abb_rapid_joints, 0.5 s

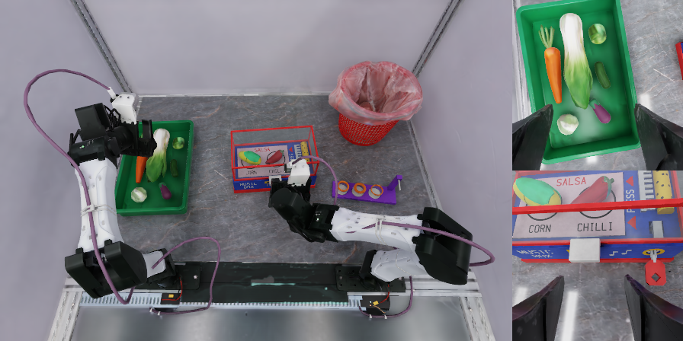R joints 65 77 40 1 50 35, 242 -51 138, 91 15 -39, 11 -99 -11, 60. L joints 19 72 76 -46 18 17, 327 365 258, 76 -9 -64, -13 -99 -1, 81. Camera -159 7 949, 49 3 -87, 1 -100 -3
T_ROB_R: MoveAbsJ [65.0,76.6,39.9,1.0,50.0,35.4], vmax, fine, tool0;
T_ROB_R: g_MoveTo 60.1;
T_ROB_L: MoveAbsJ [18.8,71.8,75.6,-46.1,18.4,17.3], vmax, fine, tool0;
T_ROB_L: g_MoveTo 81.2;

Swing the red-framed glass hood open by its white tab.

T_ROB_R: MoveAbsJ [66.2,88.7,44.6,4.9,55.7,34.0], vmax, fine, tool0;
T_ROB_R: g_MoveTo 60.2;
